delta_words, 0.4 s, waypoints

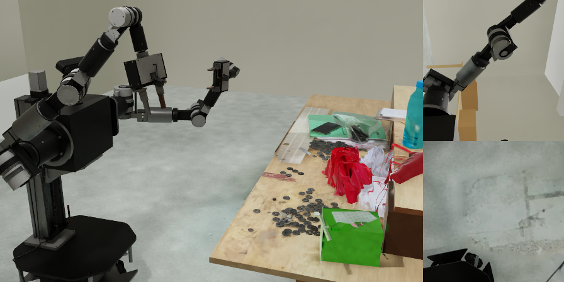R -180 431 1490, 21 97 -12, -50 0 -87, 74. L -8 483 2131, -44 -9 -90, 4 -100 8, 74. Base. Head -18 22. Camera 802, 0 34 94, 100 0 0

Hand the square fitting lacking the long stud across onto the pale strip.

R right 0 tipaway 0 L right 0 tipaway 0 B520497505
